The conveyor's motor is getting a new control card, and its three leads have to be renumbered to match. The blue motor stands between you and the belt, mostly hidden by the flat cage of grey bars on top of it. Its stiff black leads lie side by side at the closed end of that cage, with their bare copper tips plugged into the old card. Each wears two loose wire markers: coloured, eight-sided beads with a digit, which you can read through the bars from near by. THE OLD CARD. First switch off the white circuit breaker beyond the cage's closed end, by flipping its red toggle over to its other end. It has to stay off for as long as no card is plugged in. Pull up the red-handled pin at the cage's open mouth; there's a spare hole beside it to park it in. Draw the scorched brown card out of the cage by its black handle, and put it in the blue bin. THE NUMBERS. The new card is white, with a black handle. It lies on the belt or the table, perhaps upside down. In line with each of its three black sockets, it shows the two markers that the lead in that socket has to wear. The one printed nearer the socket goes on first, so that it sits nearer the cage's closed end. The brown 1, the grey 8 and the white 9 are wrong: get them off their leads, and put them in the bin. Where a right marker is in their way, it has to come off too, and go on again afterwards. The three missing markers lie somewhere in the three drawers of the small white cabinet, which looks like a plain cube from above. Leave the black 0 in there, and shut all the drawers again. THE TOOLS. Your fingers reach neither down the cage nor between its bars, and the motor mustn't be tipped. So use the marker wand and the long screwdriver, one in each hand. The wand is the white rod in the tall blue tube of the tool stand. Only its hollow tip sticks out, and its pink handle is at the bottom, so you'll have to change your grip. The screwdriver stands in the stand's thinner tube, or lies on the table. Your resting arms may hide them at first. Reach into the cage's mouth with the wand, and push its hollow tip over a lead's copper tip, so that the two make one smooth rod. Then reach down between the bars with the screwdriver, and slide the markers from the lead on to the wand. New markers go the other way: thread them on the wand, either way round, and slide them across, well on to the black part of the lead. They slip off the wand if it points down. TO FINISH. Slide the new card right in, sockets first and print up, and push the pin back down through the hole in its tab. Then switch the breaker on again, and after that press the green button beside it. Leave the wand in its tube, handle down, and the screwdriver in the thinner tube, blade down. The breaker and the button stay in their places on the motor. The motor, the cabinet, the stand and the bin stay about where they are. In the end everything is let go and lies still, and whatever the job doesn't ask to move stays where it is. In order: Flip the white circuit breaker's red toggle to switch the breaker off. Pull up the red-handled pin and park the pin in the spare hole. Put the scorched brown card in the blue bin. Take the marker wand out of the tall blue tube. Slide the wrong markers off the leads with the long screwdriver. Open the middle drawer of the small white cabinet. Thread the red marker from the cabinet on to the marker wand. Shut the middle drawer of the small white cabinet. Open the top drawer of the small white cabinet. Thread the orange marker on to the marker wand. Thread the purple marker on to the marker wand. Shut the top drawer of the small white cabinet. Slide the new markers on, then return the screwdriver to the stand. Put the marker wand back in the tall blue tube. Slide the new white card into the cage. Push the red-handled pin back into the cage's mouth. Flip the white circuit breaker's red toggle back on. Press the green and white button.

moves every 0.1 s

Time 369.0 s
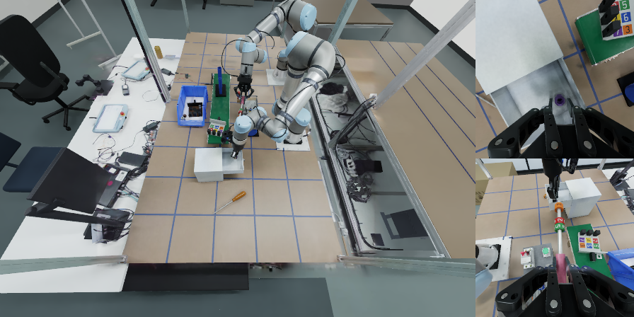C561 R516693464493587451401500515020 L505723380492600503538501592034

L500507500
L500506500
L500506500
L500506501
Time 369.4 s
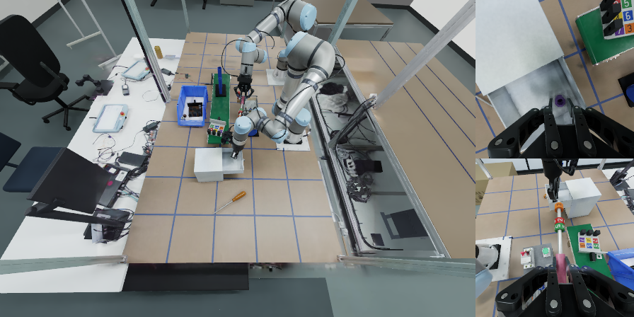C561 R516693464493587451401500515020 L505724380492600503538501592034

L500506501
L500506501
L500506501
L500505500
